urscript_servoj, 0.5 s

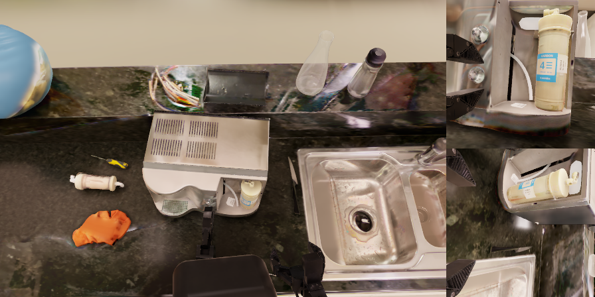R joints 58 -11 -3 -143 -8 23 2, 268 -223 131, 80 13 -58, 14 -99 -1, 103. L joints -5 18 -73 -89 -43 58 46, 384 25 95, 100 -8 1, 0 -7 -100, 41. Camera 37 -3 1291, 44 -2 -90, -2 -100 1
servoj([1.0167, -0.1968, -0.0527, -2.4877, -0.1364, 0.4001, 0.0416]) # right
rq_move(0) # right
servoj([-0.0786, 0.3190, -1.2787, -1.5576, -0.7562, 1.0154, 0.8004]) # left
rq_move(155) # left

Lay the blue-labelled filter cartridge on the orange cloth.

servoj([-0.0034, 0.3656, -1.2114, -1.6921, -0.6184, 0.7942, 0.8534]) # left
rq_move(127) # left
